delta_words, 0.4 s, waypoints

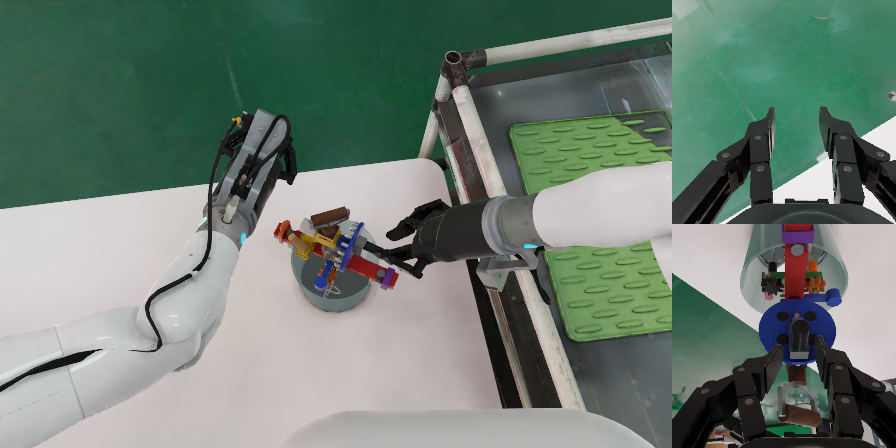R 79 768 298, -50 84 22, -42 -1 -91, 27. L -100 746 492, 15 46 87, 91 28 -31, 36. Camera 1037, 0 92 40, 100 0 0

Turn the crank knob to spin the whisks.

R right 0 tipaway 0 close 1 L right 3 up 8 near 4 tipnear 8 ccw 10 tipright 13 open 1
